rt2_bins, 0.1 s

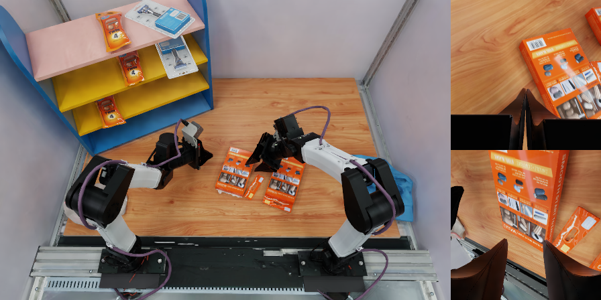R 304 -73 88, 28 56 -78, -25 -74 -62, 41. L 349 80 73, 59 -72 -37, -66 -69 31, 0. Camera -159 0 965, 51 2 -86, 1 -100 -2

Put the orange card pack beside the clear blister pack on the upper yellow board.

0 128 128 128 128 128 128 141 127 128 127 128 129 127 255
